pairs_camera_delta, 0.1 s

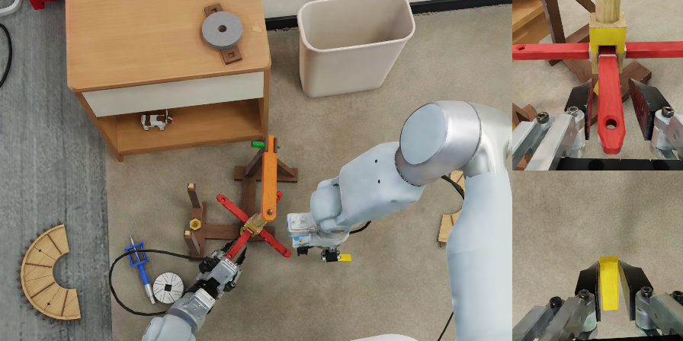R 165 202 1352, 6 46 89, -6 -89 46, 18. L -40 178 1361, 45 -55 70, 76 64 1, 31. Camera 1443, 0 -34 -94

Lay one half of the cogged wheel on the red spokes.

R: position x=-60 y=+17 z=-23 rotation rx=-1.2 ry=-9.5 rz=-12.5 grip=-18 | L: position x=-18 y=+22 z=-25 rotation rx=+0.2 ry=-1.0 rz=+1.0 grip=+4
